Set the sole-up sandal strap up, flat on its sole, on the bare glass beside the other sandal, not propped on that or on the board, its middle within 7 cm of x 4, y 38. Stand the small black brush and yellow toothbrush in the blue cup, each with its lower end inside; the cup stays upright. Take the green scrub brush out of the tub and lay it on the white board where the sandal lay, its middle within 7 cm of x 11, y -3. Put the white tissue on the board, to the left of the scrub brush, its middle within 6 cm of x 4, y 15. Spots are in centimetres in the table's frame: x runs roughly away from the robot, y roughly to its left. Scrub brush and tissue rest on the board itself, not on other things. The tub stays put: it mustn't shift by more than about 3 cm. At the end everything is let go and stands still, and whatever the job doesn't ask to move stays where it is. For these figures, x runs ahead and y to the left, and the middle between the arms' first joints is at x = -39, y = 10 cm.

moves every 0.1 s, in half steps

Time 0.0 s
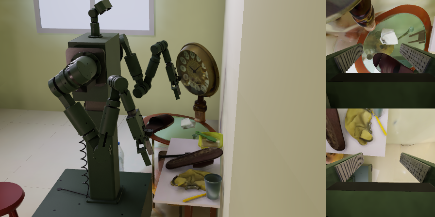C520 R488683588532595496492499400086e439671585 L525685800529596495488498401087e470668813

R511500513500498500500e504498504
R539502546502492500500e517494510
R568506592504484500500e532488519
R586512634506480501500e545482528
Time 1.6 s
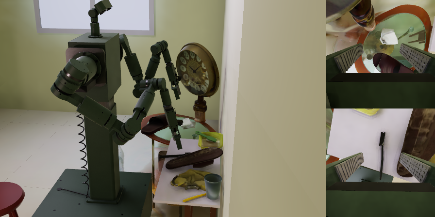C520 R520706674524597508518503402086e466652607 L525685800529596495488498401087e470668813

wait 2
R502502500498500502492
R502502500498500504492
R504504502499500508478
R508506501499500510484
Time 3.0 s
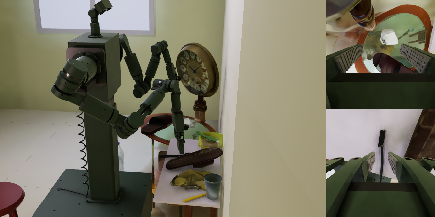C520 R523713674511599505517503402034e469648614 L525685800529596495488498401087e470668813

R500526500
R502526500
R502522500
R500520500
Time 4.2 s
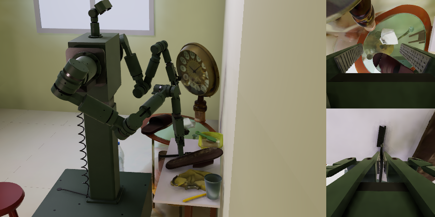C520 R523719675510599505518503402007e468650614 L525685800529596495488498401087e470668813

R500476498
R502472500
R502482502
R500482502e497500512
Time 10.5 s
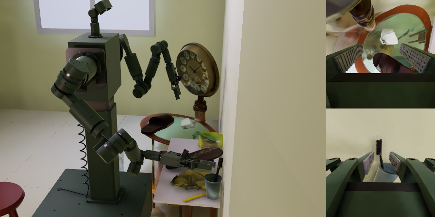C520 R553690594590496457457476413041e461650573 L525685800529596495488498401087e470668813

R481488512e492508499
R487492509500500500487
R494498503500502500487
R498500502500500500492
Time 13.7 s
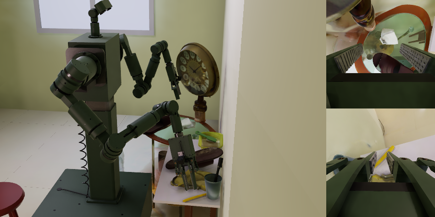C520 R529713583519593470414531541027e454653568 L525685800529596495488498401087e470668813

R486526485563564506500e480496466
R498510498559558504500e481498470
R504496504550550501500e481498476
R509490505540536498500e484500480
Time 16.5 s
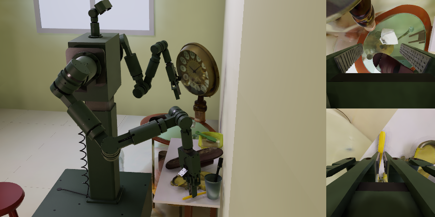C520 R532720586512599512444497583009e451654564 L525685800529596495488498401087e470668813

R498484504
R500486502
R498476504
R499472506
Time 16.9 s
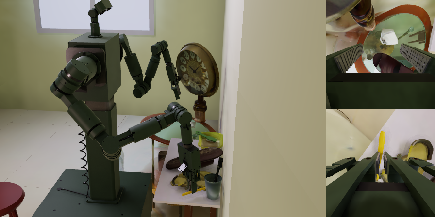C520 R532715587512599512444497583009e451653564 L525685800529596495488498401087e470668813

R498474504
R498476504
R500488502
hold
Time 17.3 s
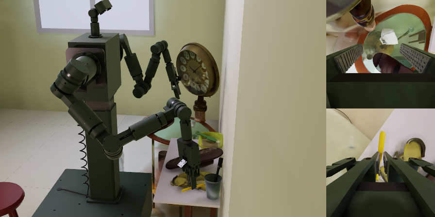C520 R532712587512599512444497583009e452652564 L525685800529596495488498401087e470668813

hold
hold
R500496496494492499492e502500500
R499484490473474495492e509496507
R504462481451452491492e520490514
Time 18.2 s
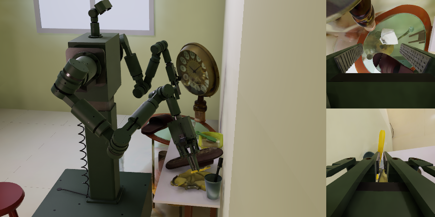C520 R535687584536583457412545512009e460648570 L525685800529596495488498401087e470668813

R510390537438446486492e527486525
R502412536455460488492e520488520
R498448524475476492492e511492511
R501484510492492499492e504498504
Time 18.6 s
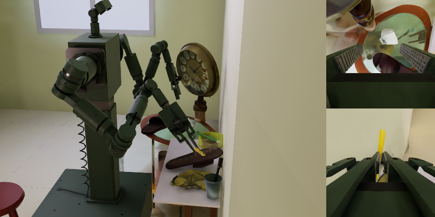C520 R536671590554566447417549476009e464646573 L525685800529596495488498401087e470668813

hold
hold
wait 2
R506496495494496499492e498500496
R518486482476486496492e495496486
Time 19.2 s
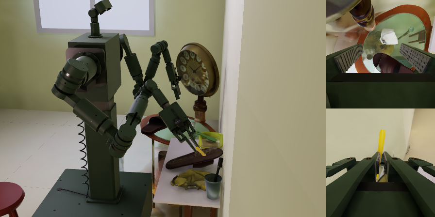C520 R537670590556562446418548470009e464645572 L525685800529596495488498401087e470668813

R531476469451474495492e491492475
R539468468433466497492e487490467
R540468478422460500492e484490463
R532474495416456502492e480488460
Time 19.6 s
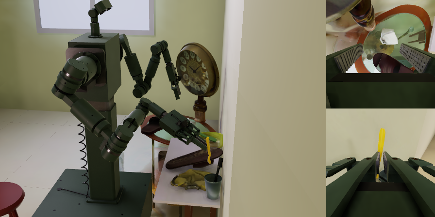C520 R546663585575529440434521428008e461643566 L525685800529596495488498401087e470668813

R519488512416456506492e480490460
R508500523427462509492e480492466
R500508524442472508492e483494476
R498510516466482505492e490496485
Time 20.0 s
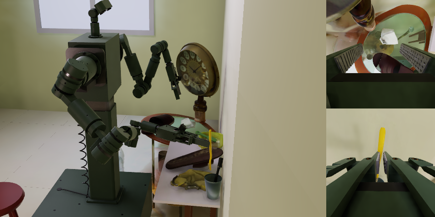C520 R548663590588506453456477413008e457642559 L525685800529596495488498401087e470668813

R496506504488494503492e495498492
hold
hold
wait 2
R504518502e498506504
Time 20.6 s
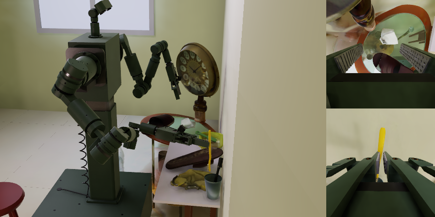C520 R547664590589505454457474414008e457642559 L525685800529596495488498401087e470668813

R508560501e496520517
R508600501e493534527
R504616502e489540535
R500604502e489538533
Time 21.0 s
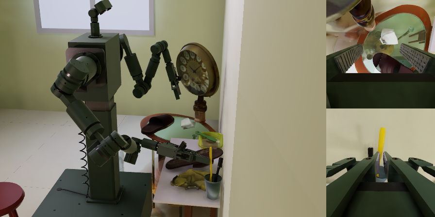C520 R549685590589505454457474414008e455648564 L525685800529596495488498401087e470668813

R498566502e492524523
R498524500e497510508
R498504500
hold
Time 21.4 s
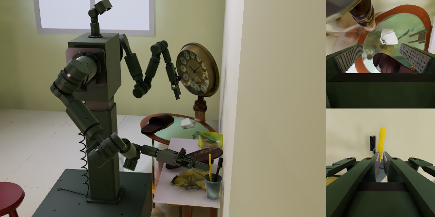C520 R549691591589505454457474414008e454651566 L525685800529596495488498401087e470668813

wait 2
R502500500500500500509
R502500502
R502500504500500500514
R503500506500500500513
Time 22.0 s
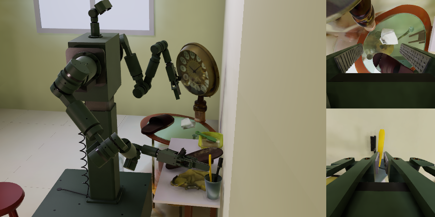C520 R549691591589505454457474414015e455651567 L525685800529596495488498401087e470668813

R503500506500500500525
R503500506500500500518
R493496509500500500515
R483492512500500500507
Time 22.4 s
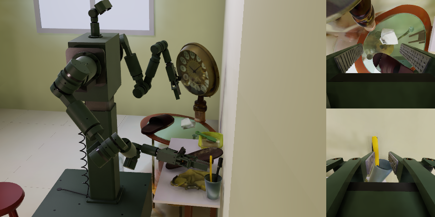C520 R548690593589505454457474414037e455652568 L525685800529596495488498401087e470668813

R483494512
R485494512
R487494509
R489496509
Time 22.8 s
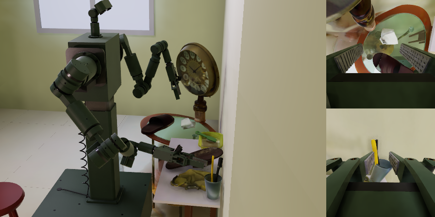C520 R545689595589505454457474414038e454652568 L525685800529596495488498401087e470668813

R489496509
R489496507
R491496507
R494498505
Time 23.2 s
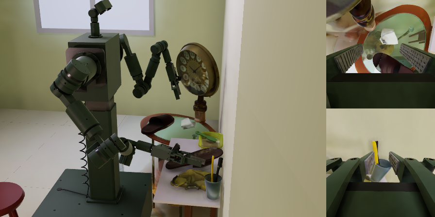C520 R542688596589505454457474414038e454653568 L525685800529596495488498401087e470668813

R489494509500500500512
R483488512500500500512
R481486514500500500508
R485488512
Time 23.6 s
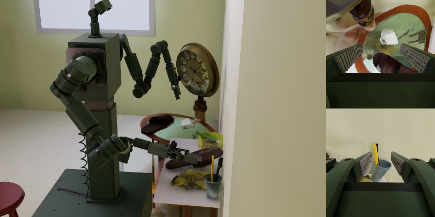C520 R539685598589505454457474414048e454654569 L525685800529596495488498401087e470668813

R494496505
hold
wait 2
L504508498500496500500e494504503
L513530493504486498500e479514506
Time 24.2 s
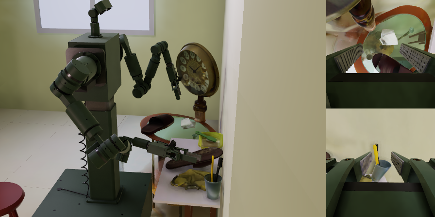C520 R538685599589505454457474414048e454654569 L527686799530595496491498400087e468669813

L522556484505476493500e457524512
L523576472507472491500e441530516
L516588462507474487500e433530517
L505588449504482483500e426530520
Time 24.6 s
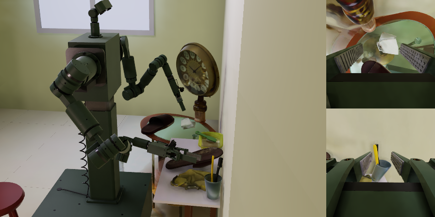C520 R538685599589505454457474414048e454654569 L532700793538593505510502401087e458674816

L492580442500488484500e431522517
L486560445499494486500e445516512
L486536463499500494500e466508505
L493514487e488502501
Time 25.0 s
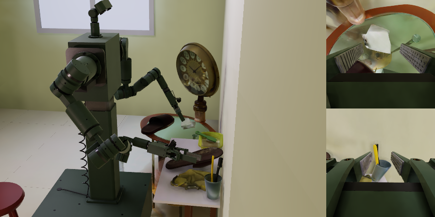C520 R538685599589505454457474414048e454654569 L530713782546588507516500401087e446678819

hold
hold
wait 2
L504510502
L510522503
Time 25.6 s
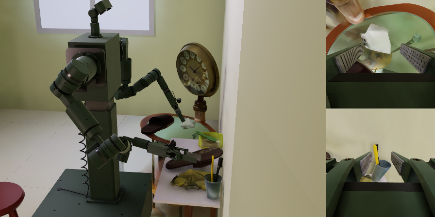C520 R538685599589505454457474414048e454654569 L531715782546588507515500401087e446678819

L512524503
L506514503
L506516503
L512522501
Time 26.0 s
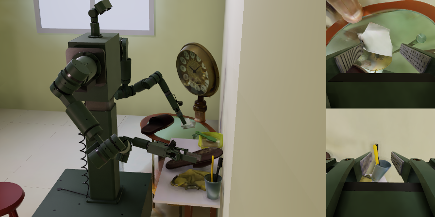C520 R538685599589505454457474414049e454654569 L533718782546588507515500401087e445678820

L506514501
L506514503
L510522503
L506514501
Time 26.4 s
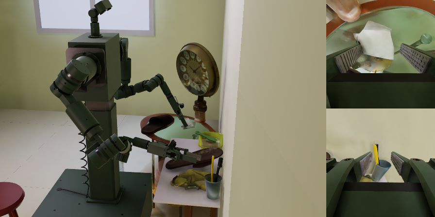C520 R538685599589505454457474414049e454654569 L535722783546588507515500401087e445678821

L504510502
L508514501
L504510502500500500495
L500502502500500500495
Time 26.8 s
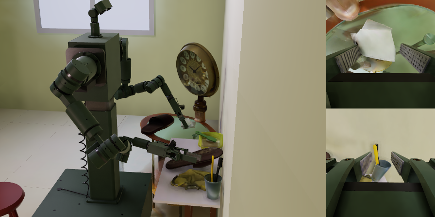C520 R538685599589505454457474414049e454654569 L536725783546588507515500401084e445678821

L500500500500500500491
L500500500500500500491
L500500500500500500491
L500500500500500500491
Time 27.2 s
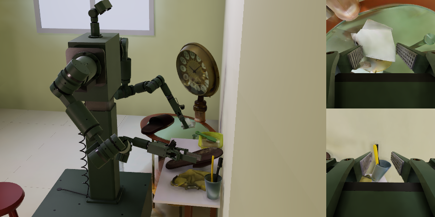C520 R538685599589505454457474414049e454654569 L536725783546588507515500401072e444678821

L500500500500500500491
L500500500500500500491
L500500500500500500491
L500500500500500500491
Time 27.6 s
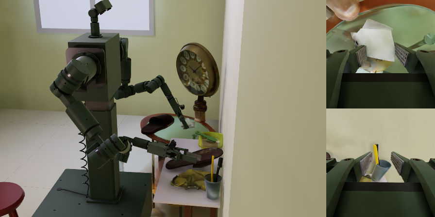C520 R538685599589505454457474414049e454654569 L536725783546588507515500401058e444678821

L500500500500500500491
L500500500500500500491
L500500500500500500495
L500500500500500500495
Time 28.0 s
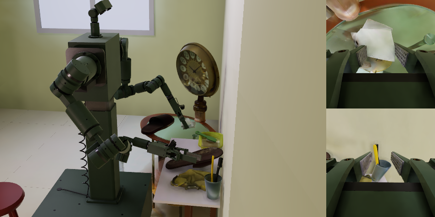C520 R538685599589505454457474414049e454654569 L536725783546588507515500401057e445678821

L496490498500500500495
L491480495500500500505
L491478491
L491476491
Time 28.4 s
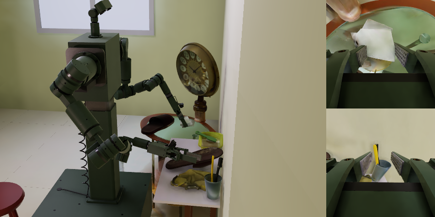C520 R538685599589505454457474414049e454654569 L534721782546589507516500401057e445678820

L491476491
L491476491
L491476493
L495486494
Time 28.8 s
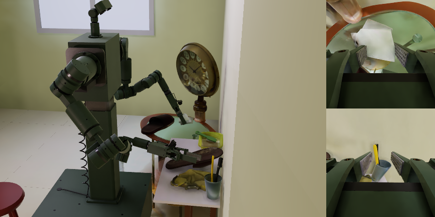C520 R538685599589505454457474414049e454654569 L532716780546588507516500401057e447678818

L495484494
L489478493
L489476491
L493482495
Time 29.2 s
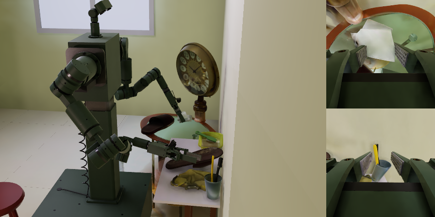C520 R538685599589505454457474414049e454654569 L530712779546589507516500401057e448678816

L500492496
hold
hold
hold
L500498480500508500500e505500493
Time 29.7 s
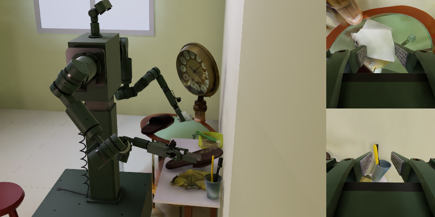C520 R538685599589505454457474414049e454654569 L530711778546588507514500401057e449678814

L502496421498528504500e523498468
L501486353497550506500e546492437
L495466306499568506500e562482415
L484448284500580502500e569470403
